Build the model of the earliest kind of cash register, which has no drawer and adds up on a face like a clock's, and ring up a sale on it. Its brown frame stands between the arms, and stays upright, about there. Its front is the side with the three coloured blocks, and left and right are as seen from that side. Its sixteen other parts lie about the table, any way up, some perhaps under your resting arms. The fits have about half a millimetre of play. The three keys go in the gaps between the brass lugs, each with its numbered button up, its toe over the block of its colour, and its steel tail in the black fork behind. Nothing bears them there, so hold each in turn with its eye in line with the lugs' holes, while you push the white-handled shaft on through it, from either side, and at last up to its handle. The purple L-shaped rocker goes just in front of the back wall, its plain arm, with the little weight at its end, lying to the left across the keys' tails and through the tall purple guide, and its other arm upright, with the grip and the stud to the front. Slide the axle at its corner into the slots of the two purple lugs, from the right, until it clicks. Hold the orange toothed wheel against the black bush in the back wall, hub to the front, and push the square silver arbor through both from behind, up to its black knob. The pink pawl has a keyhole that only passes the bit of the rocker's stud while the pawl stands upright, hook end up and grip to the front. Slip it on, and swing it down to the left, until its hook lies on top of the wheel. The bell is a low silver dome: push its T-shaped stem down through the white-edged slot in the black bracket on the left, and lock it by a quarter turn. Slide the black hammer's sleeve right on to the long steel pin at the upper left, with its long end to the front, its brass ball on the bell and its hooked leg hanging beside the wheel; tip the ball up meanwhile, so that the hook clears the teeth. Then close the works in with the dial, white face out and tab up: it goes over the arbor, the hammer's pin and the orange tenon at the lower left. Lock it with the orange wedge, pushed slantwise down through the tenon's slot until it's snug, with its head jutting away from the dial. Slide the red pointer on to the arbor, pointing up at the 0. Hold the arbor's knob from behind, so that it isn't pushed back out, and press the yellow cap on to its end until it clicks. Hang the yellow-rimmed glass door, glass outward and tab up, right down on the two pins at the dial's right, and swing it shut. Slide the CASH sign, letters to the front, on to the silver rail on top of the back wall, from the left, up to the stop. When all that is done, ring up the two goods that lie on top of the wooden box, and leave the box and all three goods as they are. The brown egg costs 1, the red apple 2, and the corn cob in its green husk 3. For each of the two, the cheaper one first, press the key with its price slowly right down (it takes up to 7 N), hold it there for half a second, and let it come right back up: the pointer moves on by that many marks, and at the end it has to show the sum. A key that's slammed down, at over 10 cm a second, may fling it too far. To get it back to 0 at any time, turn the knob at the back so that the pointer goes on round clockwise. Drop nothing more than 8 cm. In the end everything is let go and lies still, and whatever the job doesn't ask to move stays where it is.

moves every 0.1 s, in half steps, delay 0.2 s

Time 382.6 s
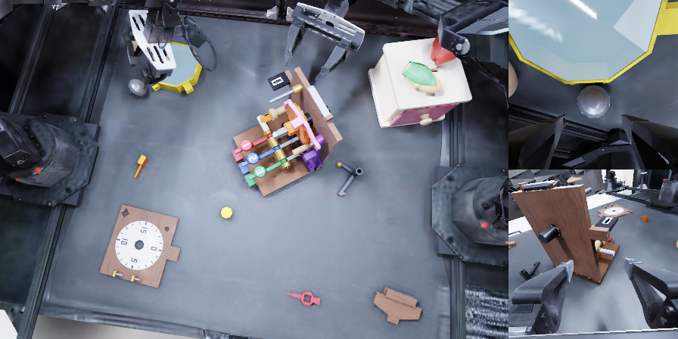C576 R523650336449517416417514554066 L433668344457587475455503589057

L497508497
L493514495
L485526489
L479532486
L479530486
L481526488
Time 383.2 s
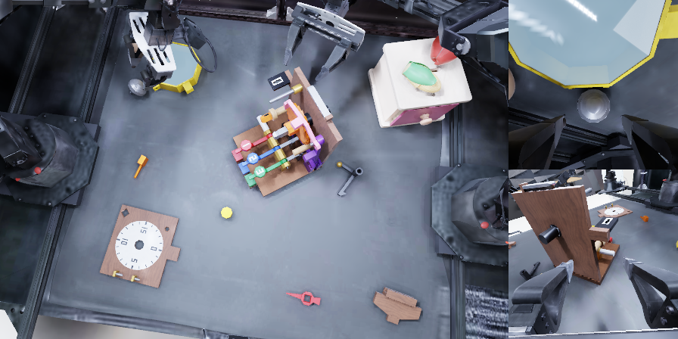C576 R523650336449517416417514554066 L433670344458587476455503589057

L483524489
L483520489
L484514491
L486514491
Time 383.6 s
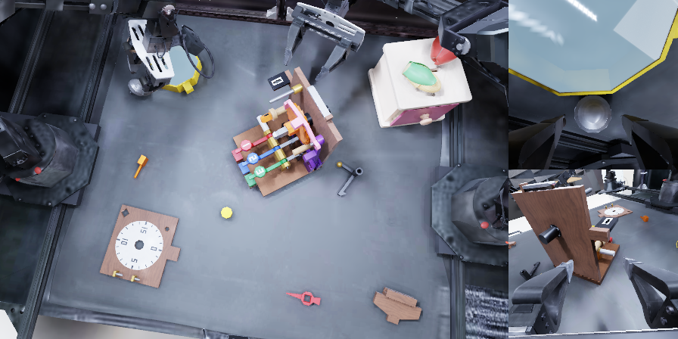C576 R523650336449517416417514554066 L431674343458588476455503589057

L484516491
L484518491
L486514491
L488510492
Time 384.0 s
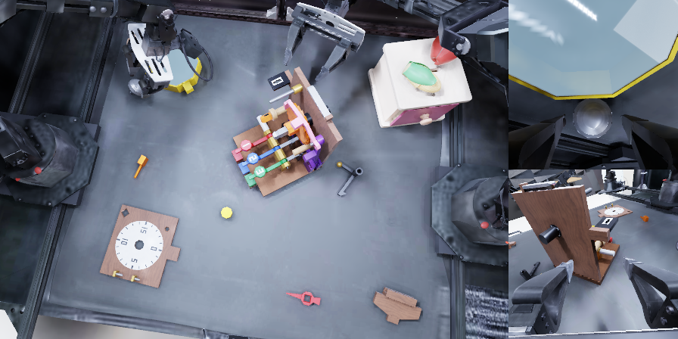C576 R523650336449517416417514554066 L430676342458588476455503589057

L489506494
L490506494
L489504494
L493504495
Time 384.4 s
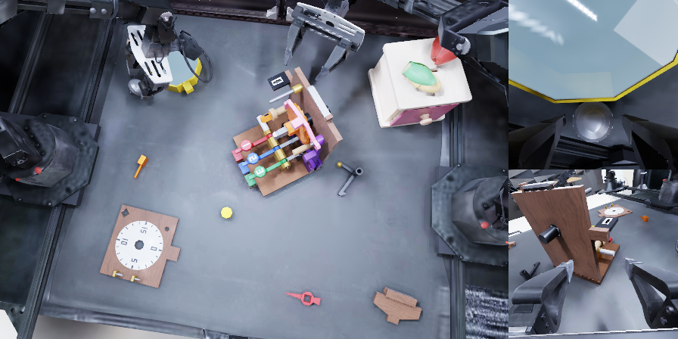C576 R523650336449517416417514554066 L430677342458587476455503589057

L495502497
hold
hold
L500500500502498500471
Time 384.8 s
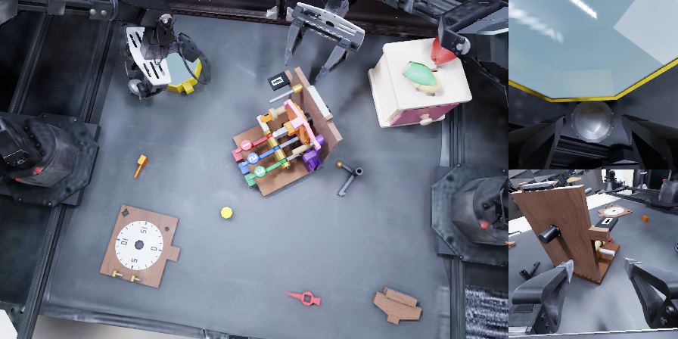C576 R523650336449517416417514554066 L428678342457587475455503589057

L500500500500498500471
L502500500500500500483
L500498500500500500488
L500498500500500500488
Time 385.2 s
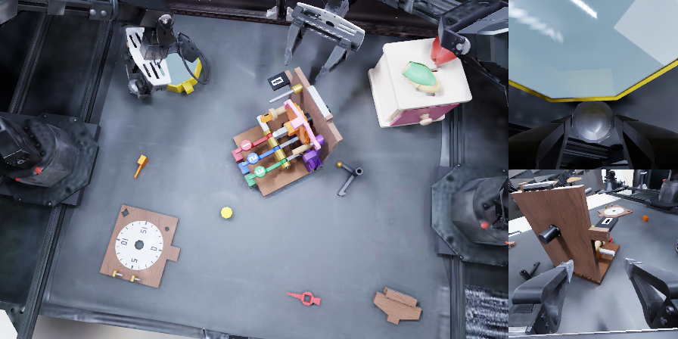C576 R523650336449517416417514554066 L428678341457587475455503589041

L502500500500500500488
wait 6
L502486500
L500476500
L509450504505500495490
L523430509510500488490
L543414517518502478490
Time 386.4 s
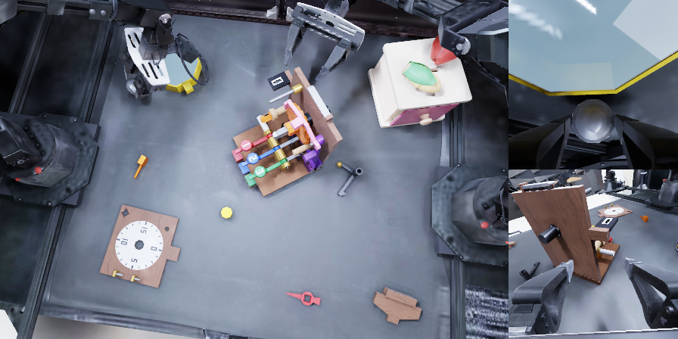C576 R523650336449517416417514554066 L427676341456586474454503589041

L556406521524502470490
L567402524529502463490
L569402524530502461490
L573406525530502461490
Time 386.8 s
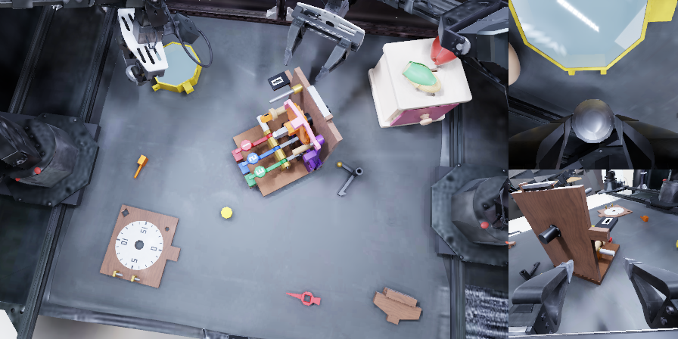C576 R523650336449517416417514554066 L434663343466592483454500589041

L577410526531502463490
L581416523529502465490
L584420521529502465490
L586430510525504466490
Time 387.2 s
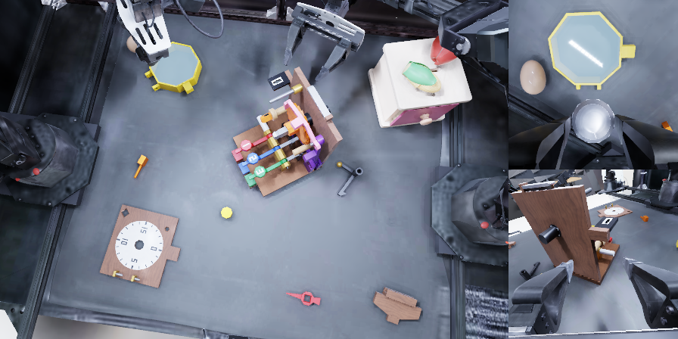C576 R523650336449517416417514554066 L445649347485599498454495588041

L585436506522504469490
L566450504517504476490
L569456495513504477490
L578458491513502475490
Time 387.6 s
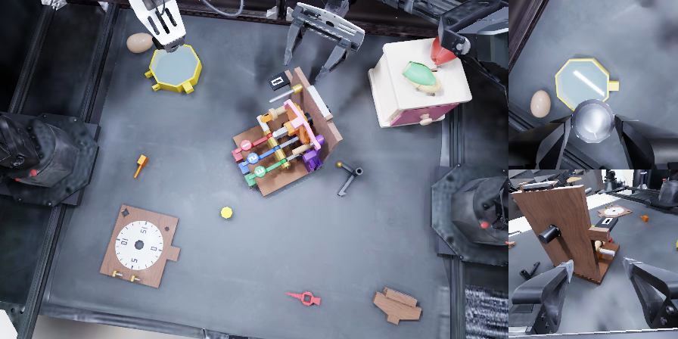C576 R523650336449517416417514554066 L459640349501599511453491588041

L572464491512504479490
L574476482508504482490
L579482479506504482490
L580484474506504482490
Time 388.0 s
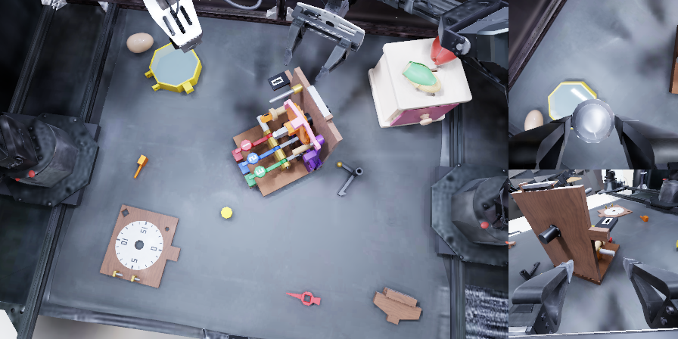C576 R523650336449517416417514554066 L469635347512598516452491588041

L584488472506506482490
L585492469504506483490
L587496469502506483490
L563492478503504487490
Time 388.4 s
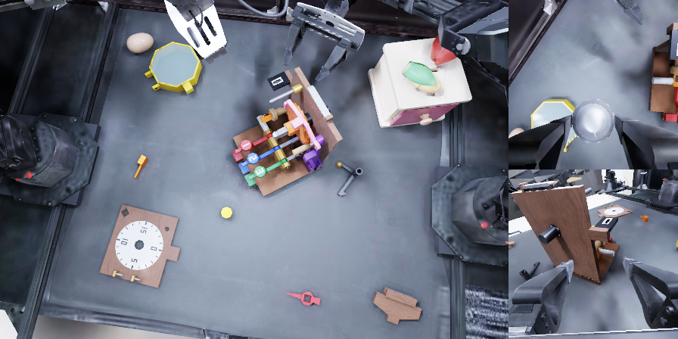C576 R523650336449517416417514554066 L482635342520596518453494588041

L563492480503504487490
L571492478503504485490
L575494478503504485490
L561490481503504487490
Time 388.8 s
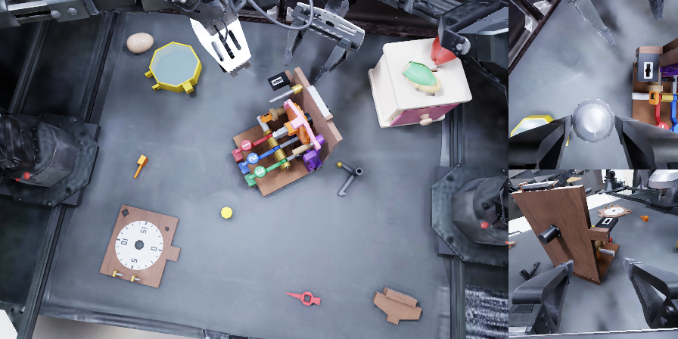C576 R523650336449517416417514554066 L492636337525595517454496589041

L554490484504504489490
L547486490504504489490
L545486488504502489490
L539486490504502489490
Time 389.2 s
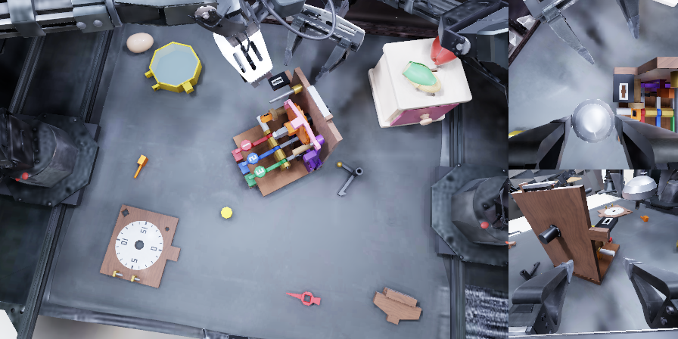C576 R523650336449517416417514554066 L501637334529594517455498589041

L533484493504502491490
L531484493504504491490
L529482494504504491490
L529482494502502491490
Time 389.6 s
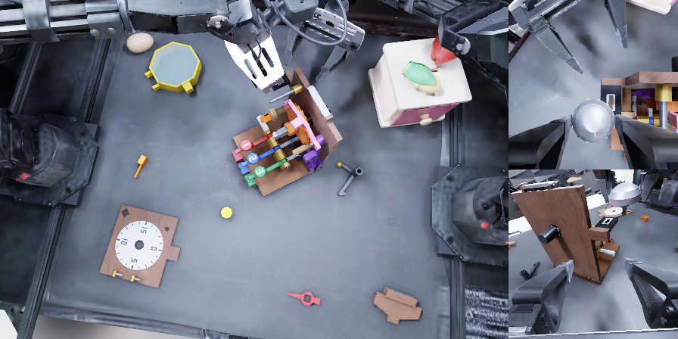C576 R523650336449517416417514554066 L505638332531593518455498589041

L527482494502502491490
L523484495502502491490
L520482496502502491490
L516482497503502493490
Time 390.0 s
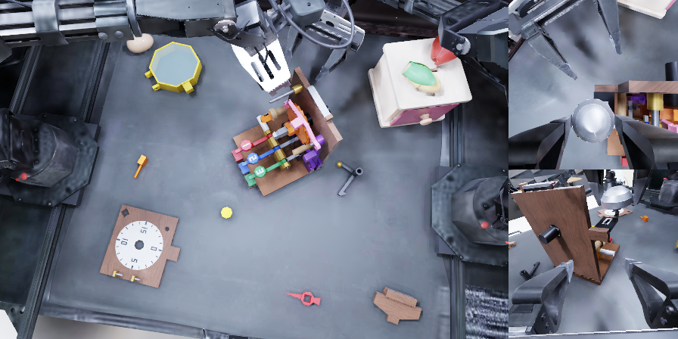C576 R523650336449517416417514554066 L508638331532593518455499589041

L514480499503502493490
L512480499503502493490
L512480499503502493490
L510484498503502495490
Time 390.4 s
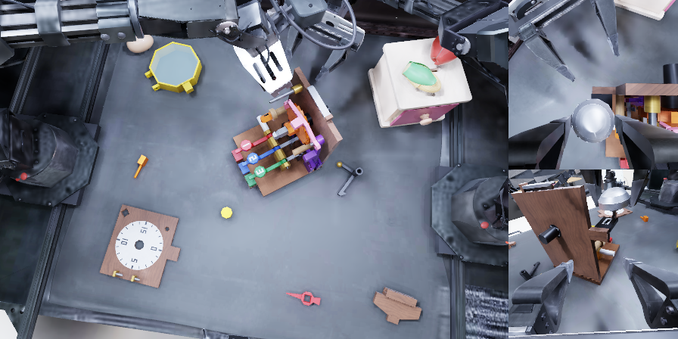C576 R523650336449517416417514554066 L509638331533593518455499589041

L506488499
L504490501
L502494502
hold
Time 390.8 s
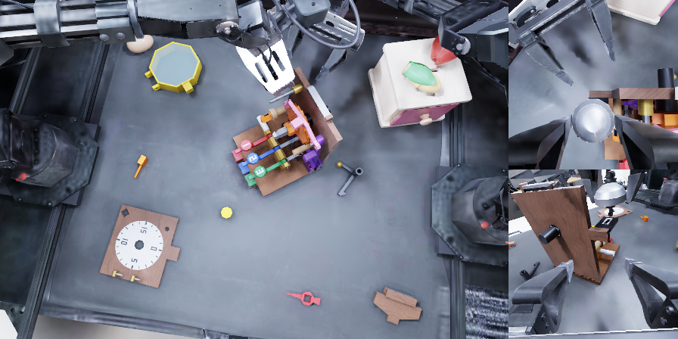C576 R523650336449517416417514554066 L510637331535592518456499590041

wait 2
L500502498
L501506496500500498490
L502510491
L498516490500500498490
L494514491
